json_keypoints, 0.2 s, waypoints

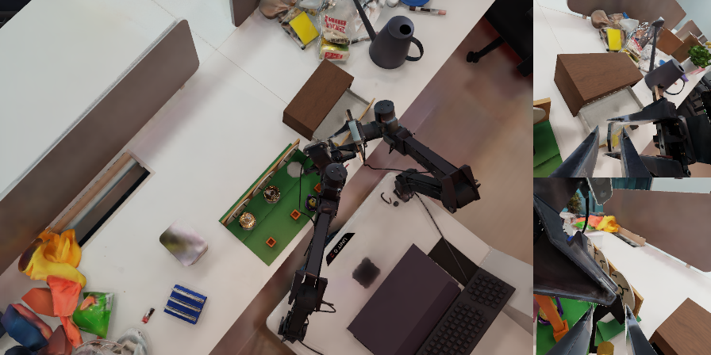R 280 -219 178, 55 82 -17, 84 -53 13, 32. L 283 -199 201, 56 -73 -40, -51 -68 53, 21. Camera 152 249 1498, 16 -18 -97, -76 -65 0
{"right": {"points": [213.9, -317.8, 198.8, 257.8, -205.6, 175.1, 301.2, -233.1, 181.8]}, "left": {"points": [215.6, -112.2, 249.2, 272.5, -213.3, 212.1, 293.3, -185.3, 190.6]}}

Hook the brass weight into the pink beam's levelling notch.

{"right": {"points": [213.5, -317.7, 199.8, 270.6, -213.9, 178.0, 287.4, -224.5, 180.6]}, "left": {"points": [219.6, -114.4, 247.1, 275.2, -216.3, 210.2, 296.9, -187.9, 188.2]}}
